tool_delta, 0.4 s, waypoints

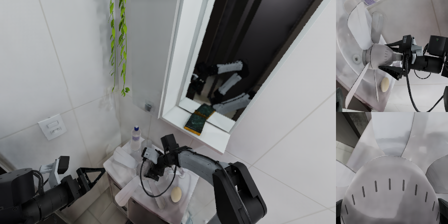R 26 640 344, -56 82 13, 19 -2 98, 88. L -160 481 202, 53 41 74, 55 -84 7, 98. Camera 763, 12 61 78, 98 -19 0

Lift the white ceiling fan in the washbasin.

R531451487507510515487 L498508483498499502500
